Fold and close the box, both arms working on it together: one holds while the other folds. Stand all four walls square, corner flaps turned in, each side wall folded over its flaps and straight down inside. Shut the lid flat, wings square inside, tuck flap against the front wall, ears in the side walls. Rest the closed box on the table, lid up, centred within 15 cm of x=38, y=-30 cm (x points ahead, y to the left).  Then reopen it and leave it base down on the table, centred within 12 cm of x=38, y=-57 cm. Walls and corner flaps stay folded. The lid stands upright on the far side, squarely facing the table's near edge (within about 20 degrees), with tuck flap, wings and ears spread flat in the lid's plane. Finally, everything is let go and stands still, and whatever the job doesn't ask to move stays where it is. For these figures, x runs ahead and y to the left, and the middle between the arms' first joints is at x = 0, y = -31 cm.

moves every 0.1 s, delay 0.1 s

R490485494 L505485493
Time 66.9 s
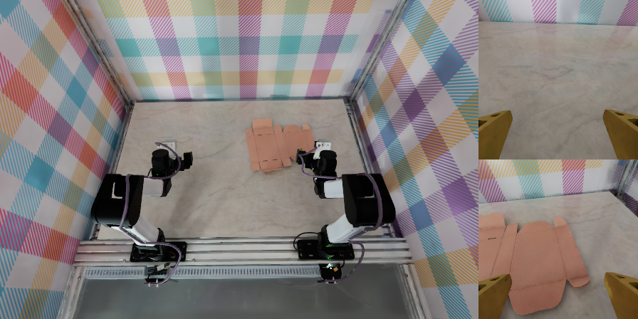C559 R576720393502541591600504496093 L431723393505549587600495498094

R480470488 L510470485
R475471487498505505500 L515469480503506505495
R479480489496512511500 L517476478506511509495
R486499492490518515494 L515497475504514514493
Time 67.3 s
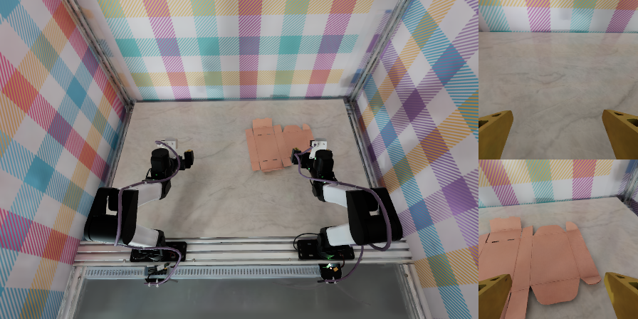C559 R568713390498541591600505499093 L434715390508546588600496493090

R489504492488521517494 L516505474504517517500
R490499493490522517494 L519495477508519518493
R490495493491523518500 L522485481511521517495
R490494493492523518495 L524480483513523517493
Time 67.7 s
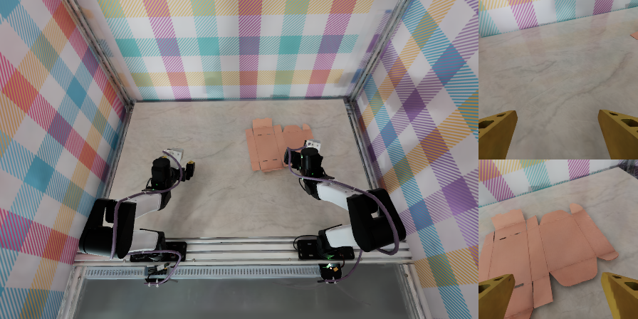C559 R561716387503553585597519485086 L438719380513548587597511479082

R489495492492523518500 L524481483514523516500
R489496491491523518494 L525484481513523517493
R488499491490523518500 L526486480513524517495
R488501491490523517495 L525485481513524517493
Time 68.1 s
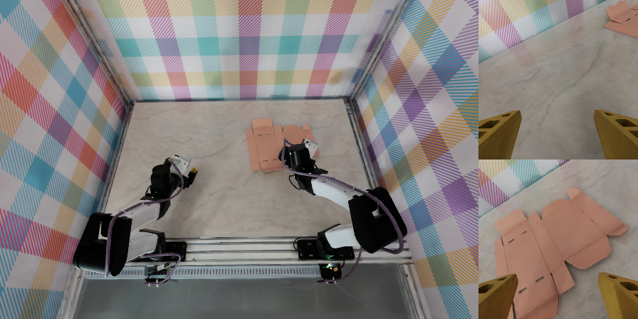C559 R554715384506562578587535465078 L445716374525543587586531460072

R487505489489523516500 L524487480512523517500
R487506488488522516495 L524491477510523517493
R487505488488522516500 L525495475509523517495
R487504489489522516495 L524497474508523518493
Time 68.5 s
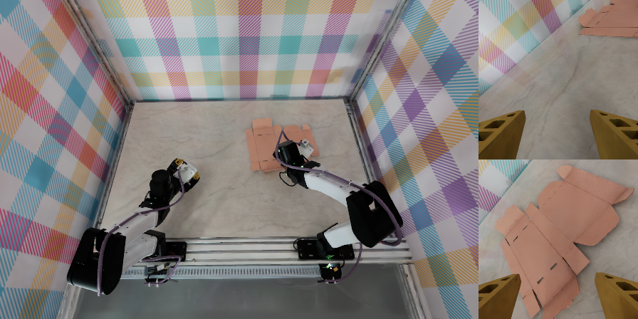C559 R547716382507572569572545446073 L451712368536538585570549448064

R486504488488521516500 L523500474507523518500
R484504487488520516495 L522500474507523518493
R482505487487520516500 L522502473507523518495
R480505486487519517495 L522502472506523518493
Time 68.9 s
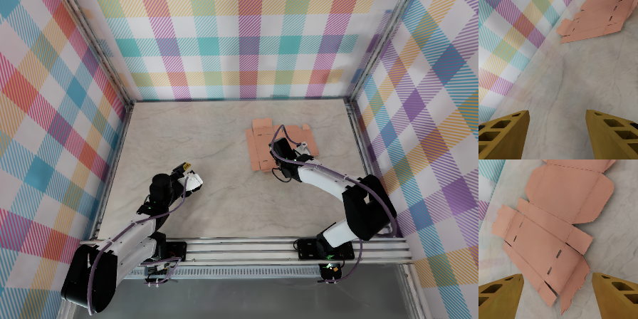C559 R542716380507578562555549432067 L456711362546538580552562441056

R480506485487519517500 L522503471506523518500
R487505487490514512500 L516503479504517513500
R488504488490513511500 L515501482504516512500
R488503489490512510500 L514498484505514511500
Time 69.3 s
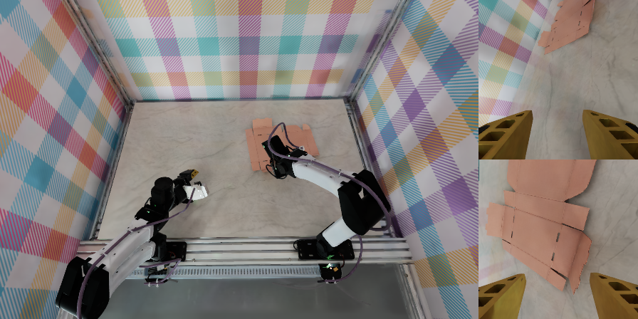C559 R537718378503584554536550421063 L461712355554542573529572437051

R487502490491511510500 L515493484506515510500
R490502491493508507500 L512489489506511506500
R492502491493507506493 L509489492505509505491
R492502493493507505493 L510487493505509504491
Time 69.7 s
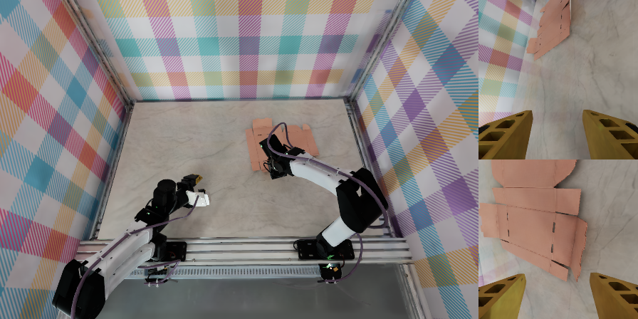C559 R533718376499587550524549416062 L464714351557547567515575436049

R491501493493506505500 L511484493506509504495
R491501493493506505500 L511482494506509504500
R491501493493506505500 L511481495507509504500
R492501493494506504500 L510482496506508503500
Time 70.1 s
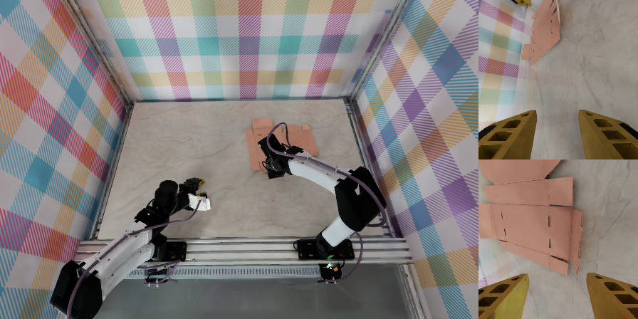C559 R531718376497588547516547413057 L466715348560549564505577436042

R494501493495504503500 L508484497506506502500
R497501494495503501500 L506484500505504500500
R499500495496502500500 L505483501505503499500
R500500496496501499500 L504483502504502498500
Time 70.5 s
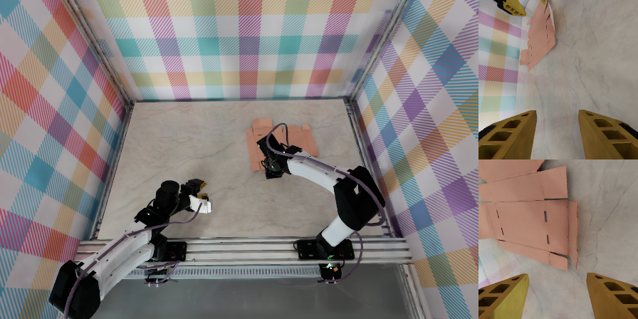C559 R529719375495589545511545412057 L467715347561550562499578437042

R500500496497501499500 L504483502504501498500
R500500497497500499500 L504482503504501498500
R500501497 L504484503503501498500
R500501498 L502490502
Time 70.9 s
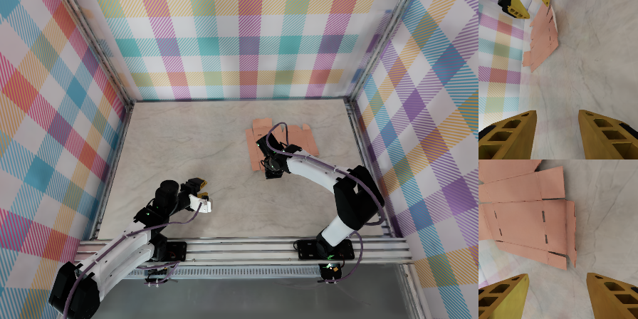C559 R529719374495590543510543411057 L467712347562548562500579439042

L501497500
hold
hold
hold
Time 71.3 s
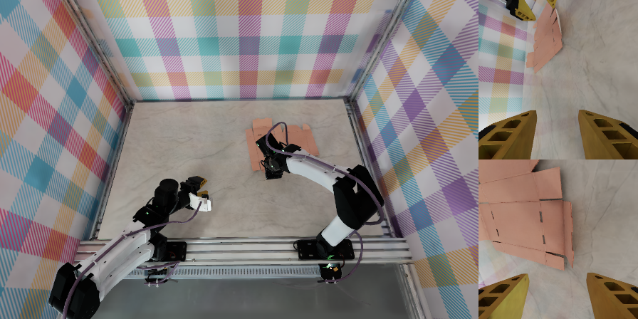C559 R529719374496591542511542410057 L468711348562547563500580440042

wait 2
R499513501505499500495
R500524501508499500495
R501533500509498499500
R503524503509499499500
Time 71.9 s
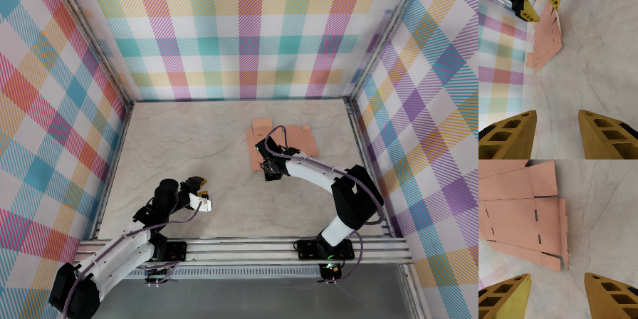C559 R529723372495590542512543410052 L468711347562548562500580440042

R501516511512500500491
R501512514514501500491
R502514513513501499495
R504514511511501498500
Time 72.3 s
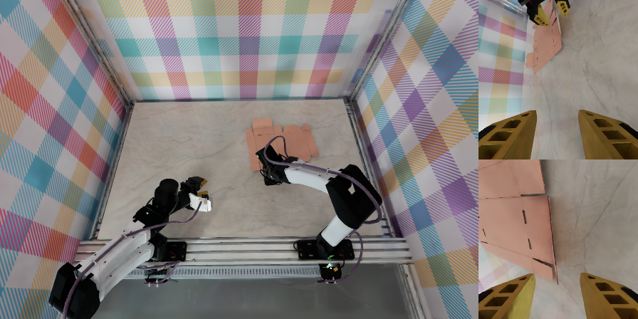C559 R528730372493588547512548413044 L468711347562548562500580439042

R504509511510501499500
R504506511508501499483
R504505511507500498483
R505507511506500497491
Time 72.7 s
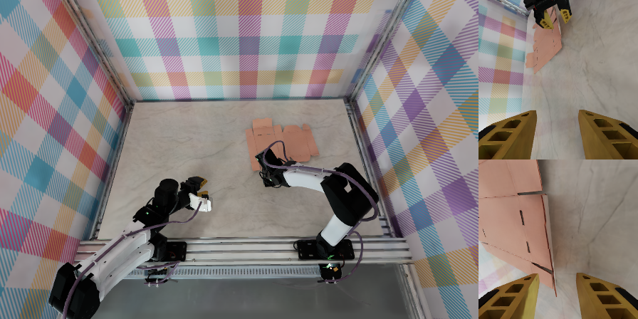C559 R527733374492585552511552416027 L468711347562548562500580439042

R506508511505501497500
R507506509504501497500
R508503508504501497500
R507500507505501498500
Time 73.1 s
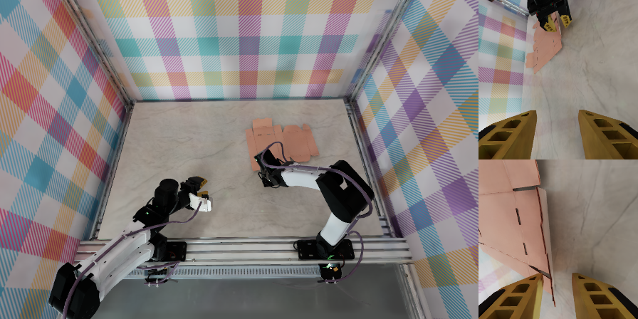C559 R527735375492585552512552416027 L468711347562548562500580439042

R507499507505501498491
R507500507505501498491
R508500506504501498495
R508501504503501498500
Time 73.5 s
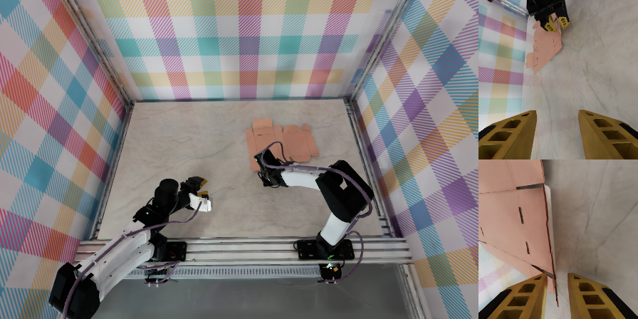C559 R527735376492584553513554417018 L468711347562548562500580439042

R507502502502501498500
R504501501
R502500500501500499492
R501500500500500500492
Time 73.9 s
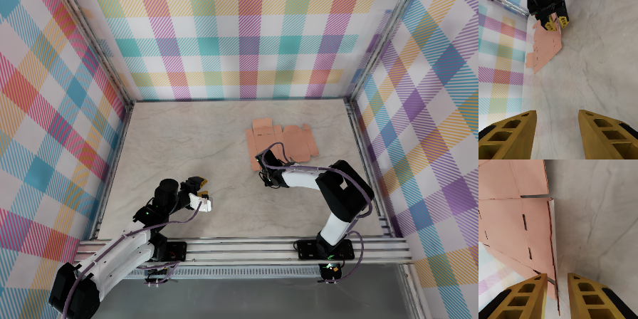C559 R528735377494583556513556418015 L468711347562548562500580439042

hold
hold
hold
hold
R499500499500500500491
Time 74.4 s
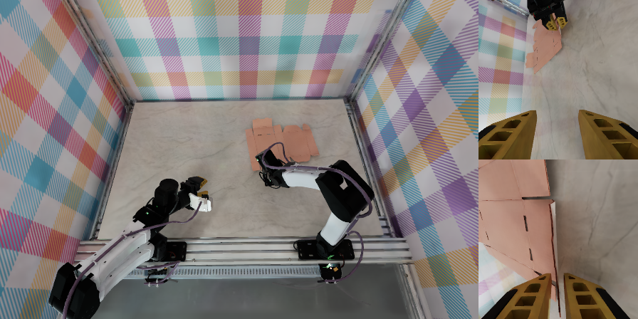C559 R529735377494583556513556418010 L468711347562547562500580439042

R499500499500500500491
hold
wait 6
R500500499500494500500
R499500497500488500500
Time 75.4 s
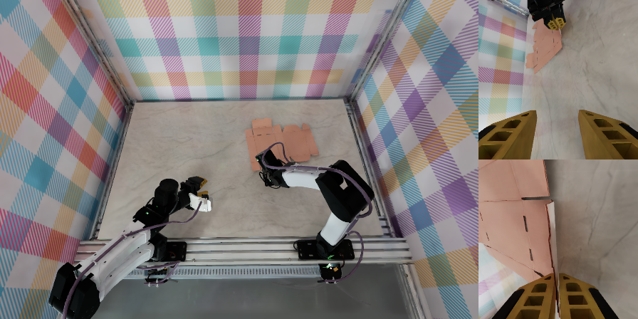C559 R529735377494583556514556418001 L468711347562547562500580440042

R497499496500482501500
R494496496500478502500
R492495495500475502500
R490495493500473502500
